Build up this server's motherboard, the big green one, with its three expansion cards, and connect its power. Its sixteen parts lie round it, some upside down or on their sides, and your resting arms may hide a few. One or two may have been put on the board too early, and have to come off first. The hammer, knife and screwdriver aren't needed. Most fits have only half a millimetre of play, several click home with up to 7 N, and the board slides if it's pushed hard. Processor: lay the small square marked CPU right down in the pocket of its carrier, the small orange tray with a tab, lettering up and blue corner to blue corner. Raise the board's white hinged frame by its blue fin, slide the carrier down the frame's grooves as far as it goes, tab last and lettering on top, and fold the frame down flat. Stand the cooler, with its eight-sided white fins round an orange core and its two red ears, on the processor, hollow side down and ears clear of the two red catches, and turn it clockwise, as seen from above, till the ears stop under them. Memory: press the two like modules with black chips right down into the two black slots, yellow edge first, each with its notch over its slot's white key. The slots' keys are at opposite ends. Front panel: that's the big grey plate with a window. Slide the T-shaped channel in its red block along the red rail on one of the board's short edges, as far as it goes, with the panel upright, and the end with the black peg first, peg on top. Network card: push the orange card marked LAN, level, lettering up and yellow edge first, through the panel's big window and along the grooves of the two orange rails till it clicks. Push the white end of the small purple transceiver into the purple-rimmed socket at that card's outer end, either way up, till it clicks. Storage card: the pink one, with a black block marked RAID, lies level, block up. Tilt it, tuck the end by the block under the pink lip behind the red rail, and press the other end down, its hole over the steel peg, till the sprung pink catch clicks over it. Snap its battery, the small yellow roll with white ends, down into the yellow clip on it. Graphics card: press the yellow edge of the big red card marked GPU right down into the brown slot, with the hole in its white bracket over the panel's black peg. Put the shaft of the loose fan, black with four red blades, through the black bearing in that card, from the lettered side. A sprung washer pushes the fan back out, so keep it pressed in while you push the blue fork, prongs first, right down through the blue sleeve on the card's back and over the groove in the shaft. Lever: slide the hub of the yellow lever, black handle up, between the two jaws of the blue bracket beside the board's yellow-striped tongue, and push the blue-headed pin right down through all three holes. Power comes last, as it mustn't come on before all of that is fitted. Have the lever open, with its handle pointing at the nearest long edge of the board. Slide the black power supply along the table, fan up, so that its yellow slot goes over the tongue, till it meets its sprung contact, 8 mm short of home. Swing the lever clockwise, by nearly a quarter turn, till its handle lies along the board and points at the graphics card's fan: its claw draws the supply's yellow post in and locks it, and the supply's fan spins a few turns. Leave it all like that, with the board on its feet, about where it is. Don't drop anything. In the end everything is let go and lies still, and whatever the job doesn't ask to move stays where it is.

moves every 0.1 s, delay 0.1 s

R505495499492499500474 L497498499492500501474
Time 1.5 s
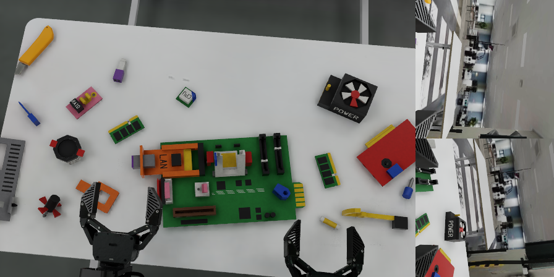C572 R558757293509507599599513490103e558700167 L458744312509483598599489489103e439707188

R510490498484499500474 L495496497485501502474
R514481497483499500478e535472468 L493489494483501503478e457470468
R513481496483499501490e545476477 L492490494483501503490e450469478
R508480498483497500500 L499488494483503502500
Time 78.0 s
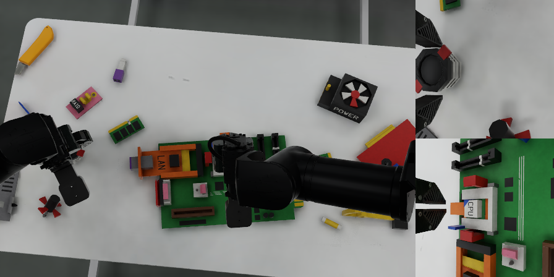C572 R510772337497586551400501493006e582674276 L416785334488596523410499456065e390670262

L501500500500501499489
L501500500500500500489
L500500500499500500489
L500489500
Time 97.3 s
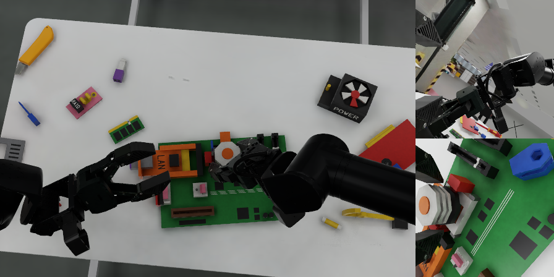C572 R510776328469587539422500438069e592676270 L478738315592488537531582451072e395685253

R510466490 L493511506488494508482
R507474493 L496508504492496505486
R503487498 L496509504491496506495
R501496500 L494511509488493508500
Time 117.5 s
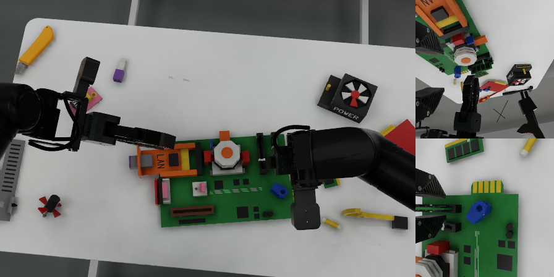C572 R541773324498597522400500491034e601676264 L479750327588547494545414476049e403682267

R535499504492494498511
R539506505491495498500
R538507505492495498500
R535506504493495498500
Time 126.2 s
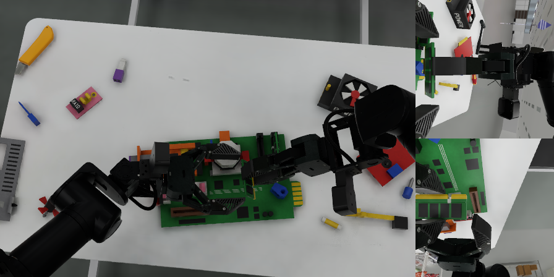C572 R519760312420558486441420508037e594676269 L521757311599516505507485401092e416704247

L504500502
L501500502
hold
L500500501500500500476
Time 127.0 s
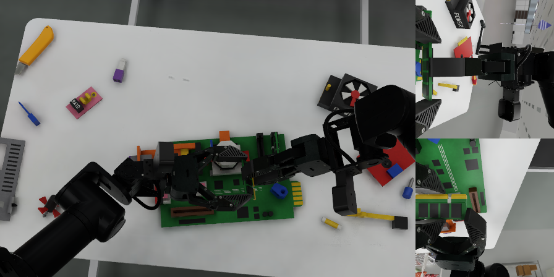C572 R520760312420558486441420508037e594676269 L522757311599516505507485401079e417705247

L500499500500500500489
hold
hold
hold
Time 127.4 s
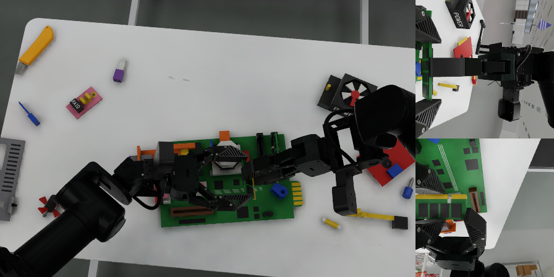C572 R520760312420558486441420508037e594676269 L522757311599516505507485401079e417705247

hold
R500501500500500500514
R500501500500500500513
R500500500500500500511
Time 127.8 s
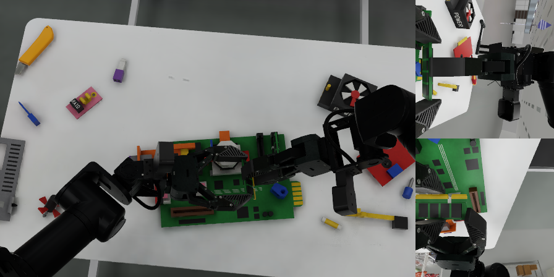C572 R520760312420558486441420508042e594676269 L523757311599516505507485401079e417705247

R500500500500500500505
hold
R500501499
R500500499
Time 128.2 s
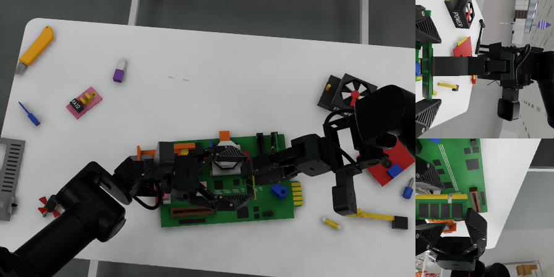C572 R520760312420558486441420508049e594675269 L523757311599516505507485401079e417705247

R500500500
R512492502
R525483504
R522485505
R520484505 L503504506501500505490
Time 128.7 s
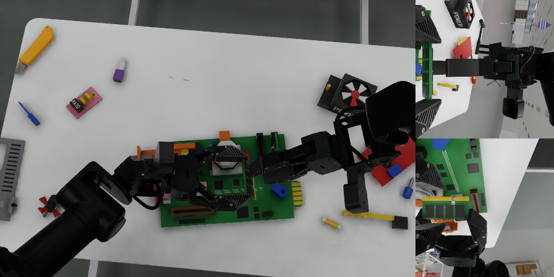C572 R525756313420558486441420508049e597673269 L523757311599516505507485401079e417705248

R524480504 L506507512501501510490
R529479507 L507504513502501511490
R516488505 L509504516503501513490
R505497502 L510508517503502516490
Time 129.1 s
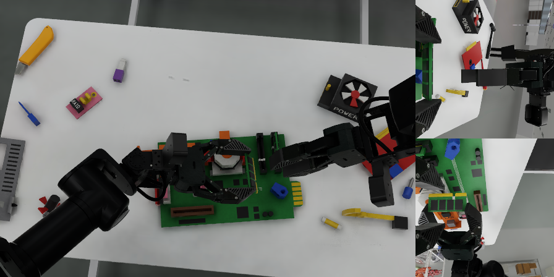C572 R534749315419558486441420508049e601669269 L525760316596529505509487401079e416703252

L512506521504502516490
L513505521504502516490
L514506519503502516490
L513505520503502516490
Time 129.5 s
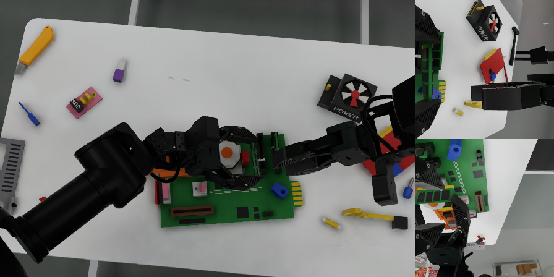C572 R535749315420558487441420508049e601668269 L528765323586551505510493401079e419699261

Re502494501 L512506520503502516490
Re503493502 L511505518503502514490
R502501499 L509504514502502510490
L503508508501501506490
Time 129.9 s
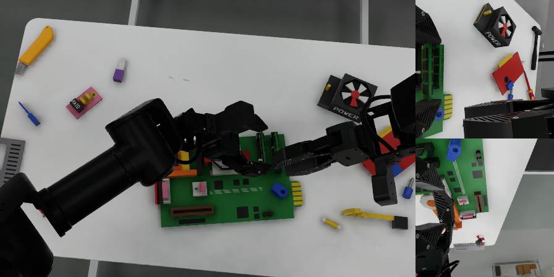C572 R534749315420558486441420508049e601667270 L532767330574567505508498400079e427696270

L501510503
L499512501
L500510501
L500510501500500501490
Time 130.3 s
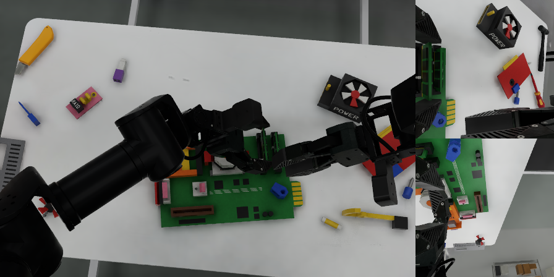C572 R535749315420558486441420508049e601667269 L533770332571570505508499400079e431696272

L500509500
L500509500501500502490
L500507500
L501504499
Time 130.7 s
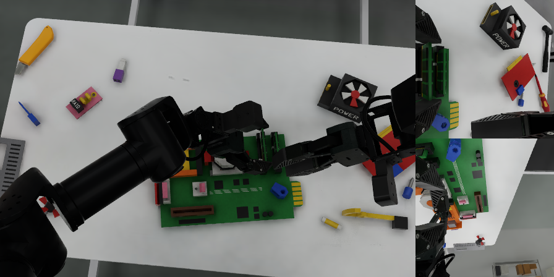C572 R535749315420558486441420508049e601667269 L533773332570571505508500400079e432696272

L500502500
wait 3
L499503500
L498504500
L499507500
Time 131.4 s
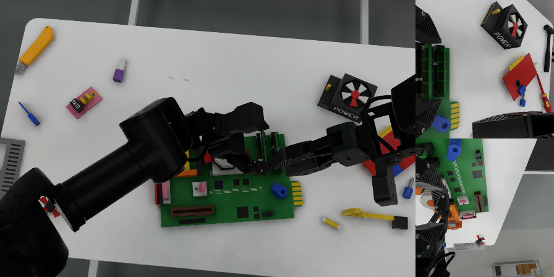C572 R535749315420558486441420508049e601667269 L533774332570571506508500400079e433696272

L500509499
L500510499
L499510499
L499510499
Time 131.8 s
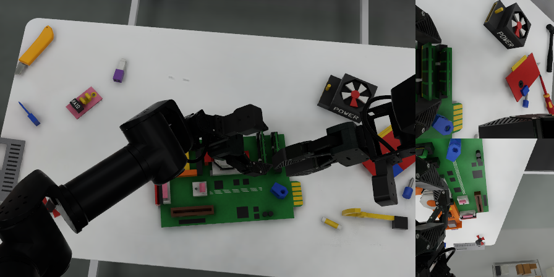C572 R535749315420558486441420508049e601667269 L533777332570571506508500400079e434697271

L499510499
L499509500
L499509500
L498508499
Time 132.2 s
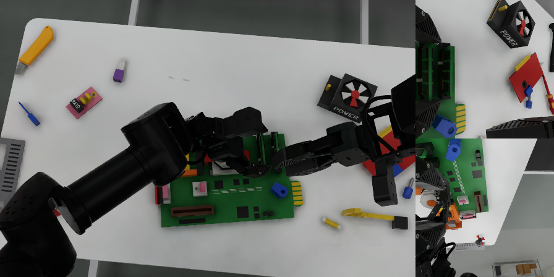C572 R535749315420558486441420508049e601667269 L533781332570571506508500400079e436698271

L497508498499500501490
L496508497
L496510497
L495509497
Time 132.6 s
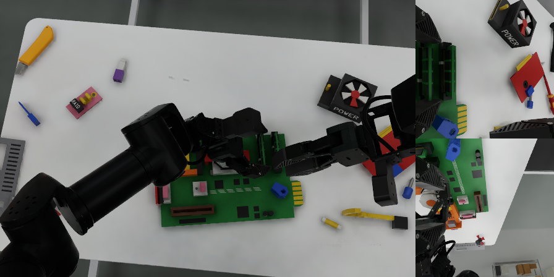C572 R535749315420558486441420508049e601667269 L533782332571571505507500400079e437698271

L495509496
L494509496
L494509496
L495509496
L495509496
L494509496
L494509496
L497505498
L500501500500500500490
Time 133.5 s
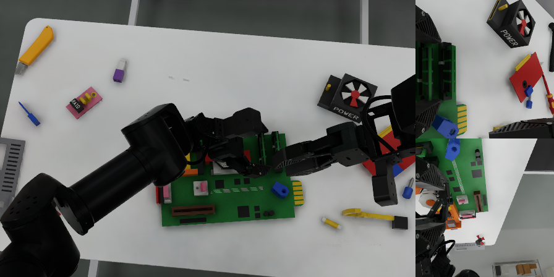C572 R535749315420558486441420508049e602667269 L534782332571570505507500400079e437698271

R495509498505497495460 L499501500500500500514
R491519496509494490460 L498502500500500500509
R487520492509493489460 L488491499500500500507
R488519491508494490477 L478480498
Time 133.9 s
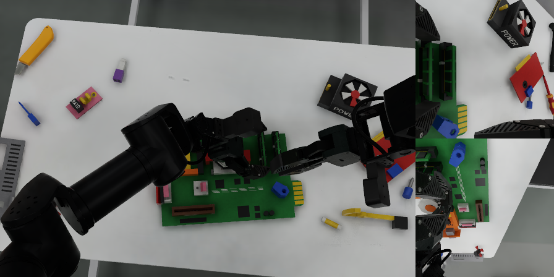C572 R533754315427567488433426498016e603667268 L533781332571571505507500400087e436698271

R491514493506495493491 L479479499
R492513494505495493500 L484475499
R493516495506495492500 L484471496
R490516493506495492500 L481467499
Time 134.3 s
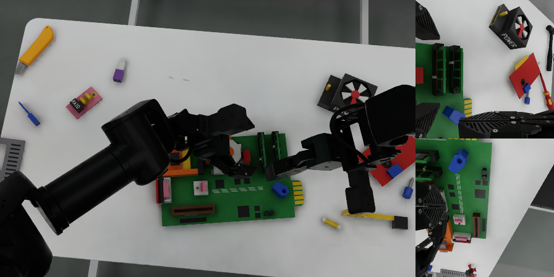C572 R530760313436576490425435487000e604668267 L525773331570571505507500400088e425695270

R490517492506495492500 L477471496
R489517492506494492500 L473475493
R490517492506494492500 L471480491
R490516492506495492500 L470484489
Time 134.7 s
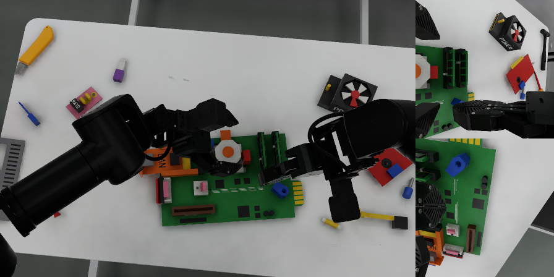C572 R527767312447584494419447475000e603669267 L515763329571571505507500400088e413691267

R491517493506495491500 L468486489
R490517492506494491500 L466488489
R488520492508493490500 L480493493
R487523491509493488500 L494497497
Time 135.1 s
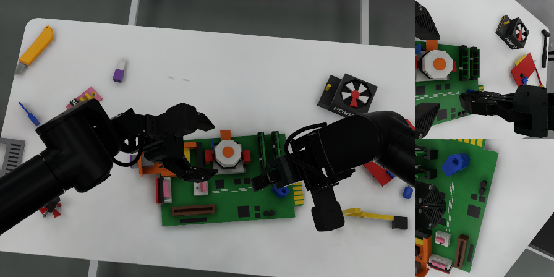C572 R524773310459591500415461465000e601672267 L502758325570571506507500400088e402686263

R489524491505495493500 L502498498
R494521493 L501498500
R502516498
R501513498
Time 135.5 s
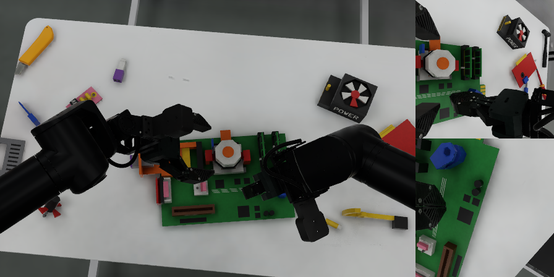C572 R521781308466594504414471458000e597675268 L502758325570571505507500400088e401685262

R499512499
R500509498
R501506497
R501505496
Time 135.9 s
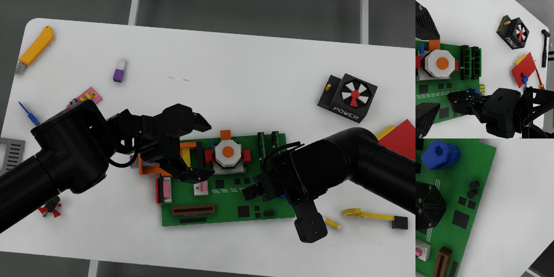C572 R521785308466594504414471458000e595677268 L502758325571571505507500400088e401685262

R502506495499500499500
R503506495
R503505496
R503506495498500499500
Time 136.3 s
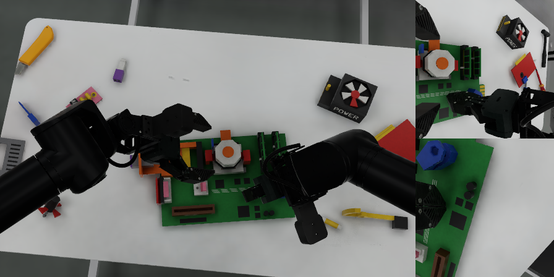C572 R521786308467594504414471458000e595677267 L502758325571571505507500400088e401685262

R504508493
R505509493
R505508493
R505508493
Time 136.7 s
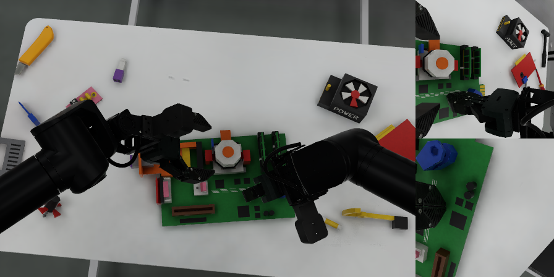C572 R521786308466594503414470458000e595677267 L502758325571571505507500400088e401685262

R505508492
R505508492
R504508493
R504508493
R505508493
R505508493
R506509492
R506510491
R506511490498500497500
R507512489498500497500
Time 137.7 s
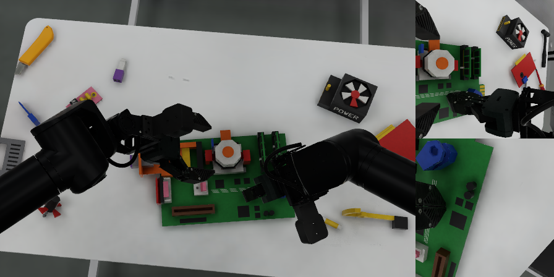C572 R521786308466594503414470459000e595677267 L502758325571570505507500400088e401685262

R508512489498499497500
R507512490498499498500
R507511490
R507511489499499497500
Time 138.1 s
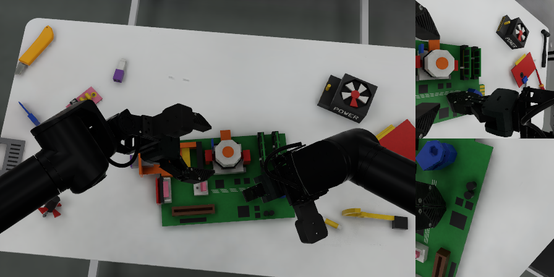C572 R521786308466594503414470459000e595677267 L502758325571570505507500400088e401685262

R507512489499499497500
R507512489498499497500
R507511489498499498500
R507511490
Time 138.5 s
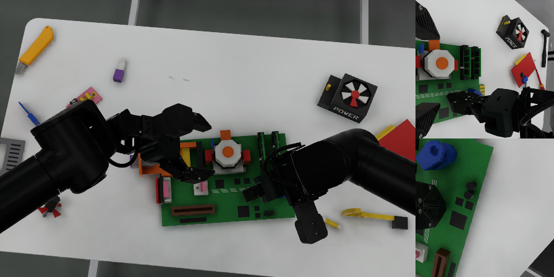C572 R521786308466594503414470459000e595677267 L502758325571570505507500400088e401685262

R507512490498500497500
R508512490498500497500
R508511489 L485504500499500508460
R507511489 L470507500499500515460
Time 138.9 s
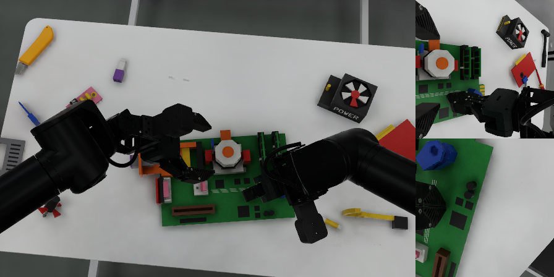C572 R521786308466594503414470459000e595677267 L501758325569572505507500400085e401685262

R507511489 L478504502500500510463
R507512489 L478505501500500510481
R507512489 L468509499499500515494
R507511490 L477505501500500511500
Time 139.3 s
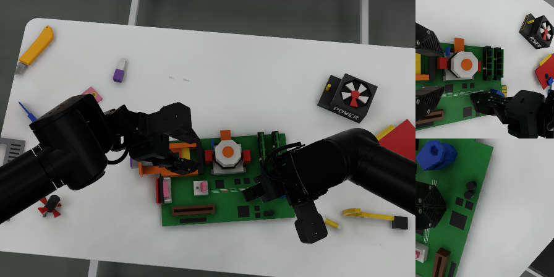C572 R521786308466594503414470459000e595677267 L490761325556583504508500400045e400681264

R507511490 L478504501500500510500
R508512489 L468508500499500515500
R508512489 L476505501499500511500
R507511490 L478505501499501510500
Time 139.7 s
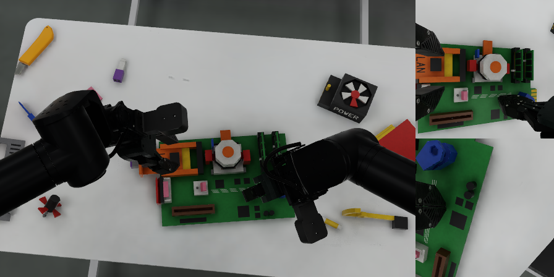C572 R521786308466594503414470459000e595677267 L480763325541591503508500400044e399678267

R507511489 L468508500499500515500
R508512489 L477506501500500511500
R507512490 L479505501499501510500
R507511489 L469508500499500514500
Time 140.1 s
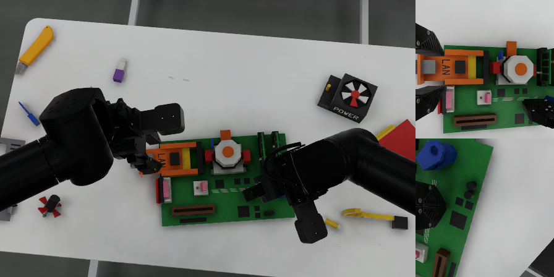C572 R521786308466594503414470459000e595677267 L470765325526597502508500400044e400676269

R508511489 L476506502500500511500
R507512490 L480506500499500510500
R507511489 L477506501499500511500
R508511489 L476507501499500511500
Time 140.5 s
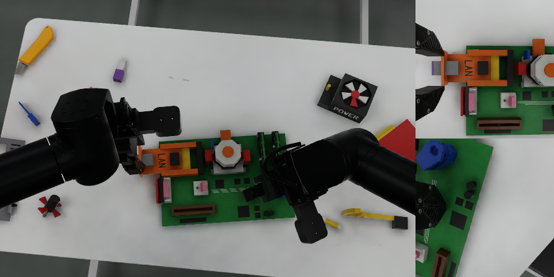C572 R521786308466594503414470459000e595677267 L460767325510599501507500400044e401674272

R507512490 L485504501500500507500
R507511489 L493508501500500503500
R508511489 L496512501
R507512490 L495513500500500502500
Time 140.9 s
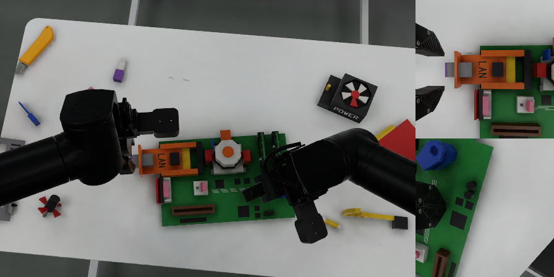C572 R521786308466594503414470459000e595677267 L455770326503600500507500400044e403673274

R507511489 L495512499
R508511489 L497510499e504508498
R507512490 L496509499500500502500e504508497
R507511489 L498509499
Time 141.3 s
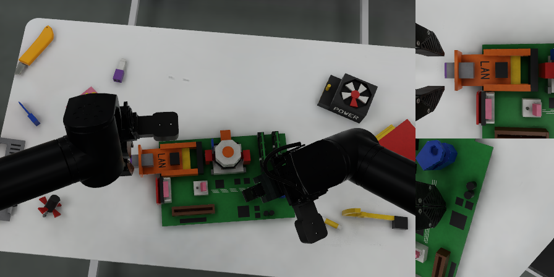C572 R521786308466594503414470459000e595677267 L454773326501600500507500400044e404675273

R508511489 L498509500
R507512490 L497506501
R507511489 L498503501
R508511489
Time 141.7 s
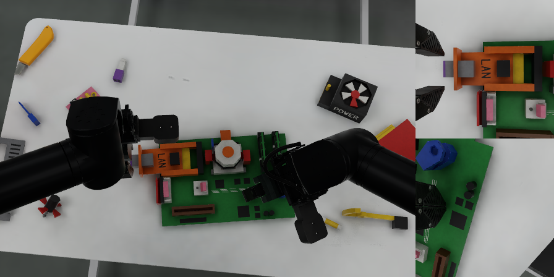C572 R521786308466594503414470459000e595677267 L453776325500600500507500400044e405677273

R507512490
R507511489
R508511489
R507512490
R507511489
R508511489
R507512490 L501510501
R507511489 L501518501
R508511489 L501520499499499500500
R507512490 L500512500
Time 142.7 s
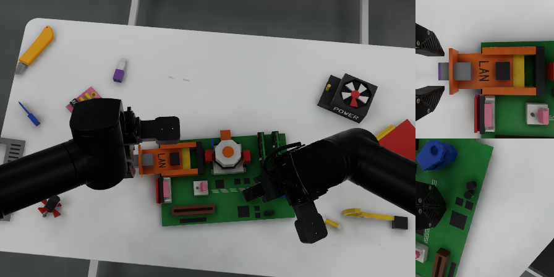C572 R521786308466594503414470459000e595677267 L454781326500600501507501400044e406679273

R507511489 L500509500
R508511489 L500509500
R507512490 L500507498
R507511489 L500503498
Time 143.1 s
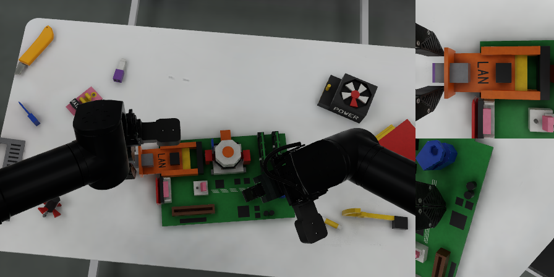C572 R521786308466594503414470459000e595677267 L454784327500600500508500400044e408681273

R508511489
R507512489 L500500499500500500472
R507511489 L500500499500500500472
R507511490 L500500499500500500478
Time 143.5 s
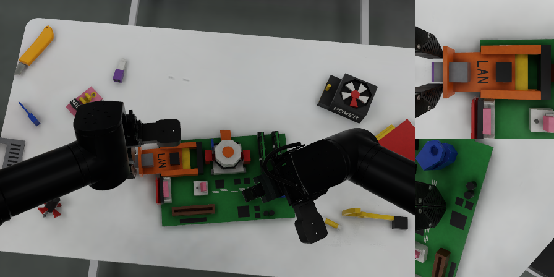C572 R521786308466594503414470459000e595677267 L454785326500600500508500400033e408681273

R507511489 L500500499500500500489
R508512489 L501500499500500500489
R507512489 L500500500499500500489
R507511489 L497500499
R507511490 L494500499
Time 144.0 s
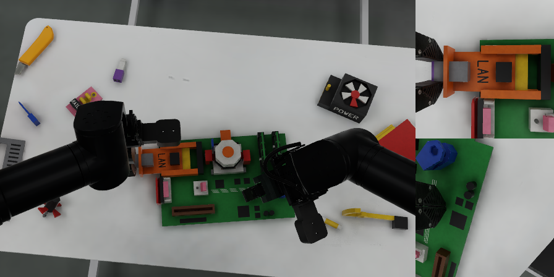C572 R521786308466594503414470459000e595677267 L454785326500600500508500400027e408681273

R507511489 L493500499
R508512489 L491500500
R507512490 L492500499
R507511489 L492500499
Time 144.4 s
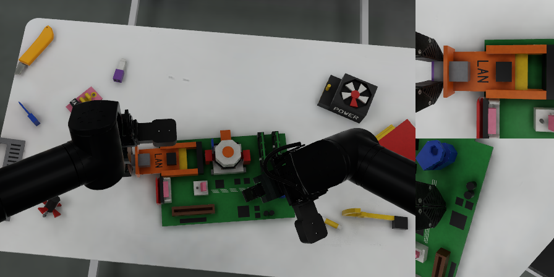C572 R521786308466594503414470459000e595677267 L451785326500600500508500400027e407681272

R508511489 L495500500
R507512490 L498500500
R507511489
R508511489
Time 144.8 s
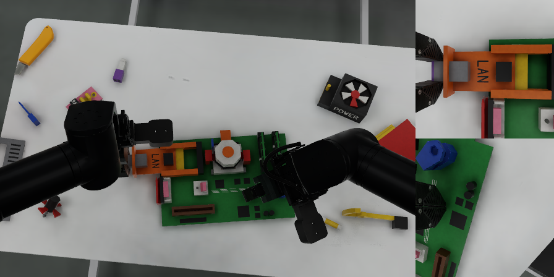C572 R521786308466594503414470459000e595677267 L450785326500600500508500400027e406680272

R507512490
R507511489
R508511489
R507512490
R507511489 L495500500
R508511489 L491500500
R507512490 L489500499
R507511489 L489500499
R508511489 L490500499
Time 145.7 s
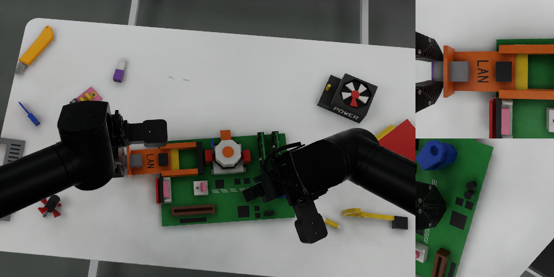C572 R521786308466594503414470459000e595677267 L446785326500600499508500400027e404679271

R507512490 L490500499
R507511489 L491500499
R508511489 L491500499
R507512490 L491500500
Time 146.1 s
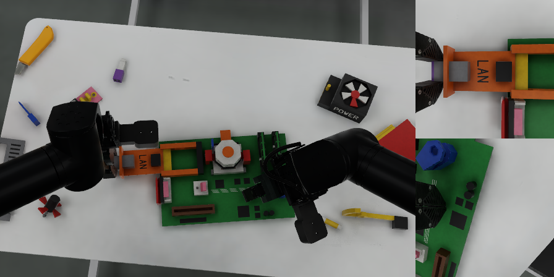C572 R521786308466594503414470459000e595677267 L442785325499600499508500400028e401678269

R507511489 L490500500
R508511489 L490500499
R507512490 L489500499
R507511490 L490500499
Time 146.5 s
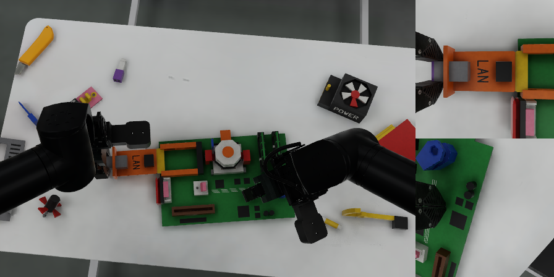C572 R521786308466594503414470459000e595677267 L438785325500600499508500400028e399677268

R508511489 L490500500
R508512489 L493485501
R507511490 L496470501
R507511490 L500476504
